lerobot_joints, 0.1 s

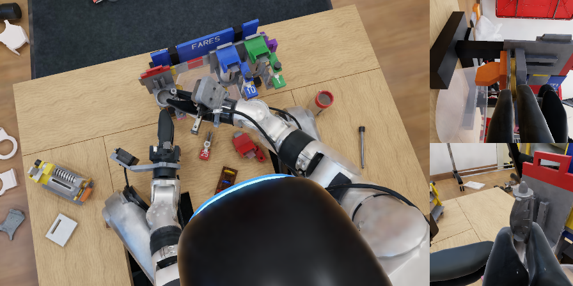R joints -49 -12 27 44 25 -16 26, 368 19 316, 63 76 -17, 76 -64 -2, 9. L joints -30 4 7 39 -78 18 -34, 350 49 273, 93 -38 2, -2 2 100, 5. Camera 118 34 942, 21 -9 -97, -38 -92 0
{"right_j1.pos": -48.8, "right_j2.pos": -11.9, "right_j3.pos": 26.9, "right_j4.pos": 43.9, "right_j5.pos": 25.4, "right_j6.pos": -15.6, "right_j7.pos": 26.5, "right_grip.pos": 11, "left_j1.pos": -29.9, "left_j2.pos": 3.9, "left_j3.pos": 7.1, "left_j4.pos": 39.3, "left_j5.pos": -78.0, "left_j6.pos": 17.5, "left_j7.pos": -33.7, "left_grip.pos": 5}

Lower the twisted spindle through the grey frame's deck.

{"right_j1.pos": -46.0, "right_j2.pos": -10.7, "right_j3.pos": 27.5, "right_j4.pos": 39.7, "right_j5.pos": 24.6, "right_j6.pos": -12.9, "right_j7.pos": 18.7, "right_grip.pos": 0, "left_j1.pos": -29.8, "left_j2.pos": 3.9, "left_j3.pos": 7.1, "left_j4.pos": 39.3, "left_j5.pos": -78.0, "left_j6.pos": 17.5, "left_j7.pos": -33.8, "left_grip.pos": 0}
